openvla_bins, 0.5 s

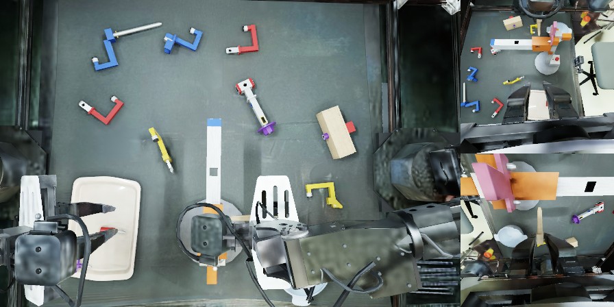R 60 110 506, -5 5 100, 0 -100 5, 16. L -181 100 445, 62 0 79, 4 100 -3, 25. Camera 699, 5 -7 -100

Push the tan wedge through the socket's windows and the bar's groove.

128 127 128 128 128 128 0 129 127 127 128 129 127 96
